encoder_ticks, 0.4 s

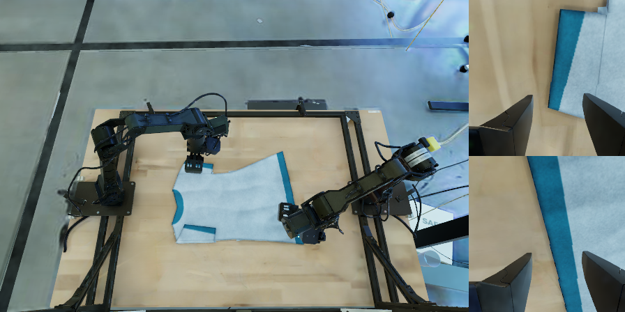R joints 25 94 60 -57 12 -60, -77 -199 77, 19 6 -98, 10 99 8, 38. L joints 27 109 78 -65 -3 29, 147 172 69, -1 12 -99, -100 4 1, 38. Camera -298 38 1049, 41 -1 -91, -1 -100 1
2336,3121,2734,1401,2181,1363,38,2353,3292,2936,1311,2018,2375,38

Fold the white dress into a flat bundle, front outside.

2332,3181,2802,1344,2133,1538,38,2353,3292,2936,1311,2018,2375,38
